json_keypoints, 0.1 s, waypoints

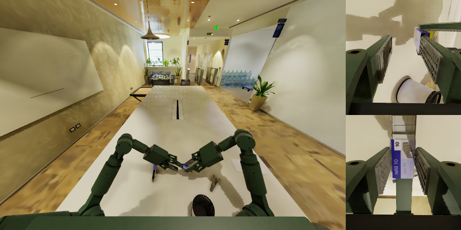R 432 -88 82, 2 65 -76, -100 2 -1, 29. L 431 -37 81, -1 -75 -66, -1 -66 75, 36. Base. Camera 106 -1 646, 85 0 -52, 0 -100 0
{"right": {"points": [429.7, -166.0, 173.4, 456.0, -88.9, 82.0, 407.4, -88.1, 81.7]}, "left": {"points": [432.5, 53.2, 160.6, 430.8, -55.2, 102.2, 431.5, -18.2, 60.2]}, "base": [0.0, 0.0, 0.000]}

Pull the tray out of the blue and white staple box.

{"right": {"points": [429.9, -166.9, 172.1, 452.7, -90.6, 80.0, 411.1, -89.8, 79.7]}, "left": {"points": [432.4, 63.5, 170.1, 431.3, -45.7, 113.0, 432.1, -9.3, 70.7]}, "base": [-0.1, 0.0, 0.000]}
